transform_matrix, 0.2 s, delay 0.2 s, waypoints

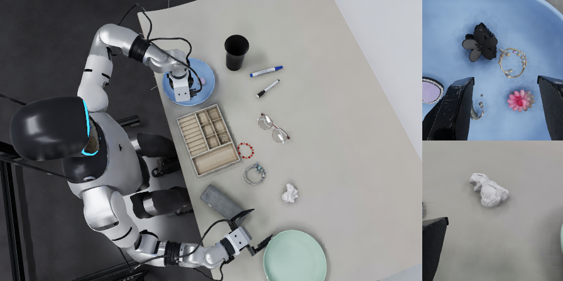R 373 -282 88, 94 29 -21, 32 -94 13, 83. L 252 220 63, 0 1 -100, -100 9 0, 41. Camera 241 -213 913, 7 25 -97, 97 -26 0
right matrix: 0.155 0.319 0.935 0.373 0.190 -0.939 0.288 -0.282 0.969 0.133 -0.206 0.088; gripper: 0.083
left matrix: -0.090 -0.996 0.000 0.252 -0.996 0.090 0.013 0.220 -0.013 0.001 -1.000 0.063; gripper: 0.041

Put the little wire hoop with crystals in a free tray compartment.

right matrix: 0.156 0.318 0.935 0.373 0.190 -0.939 0.288 -0.282 0.969 0.133 -0.207 0.088
left matrix: 0.220 -0.975 -0.007 0.242 -0.975 -0.220 0.001 0.240 -0.002 0.007 -1.000 0.057; gripper: 0.040
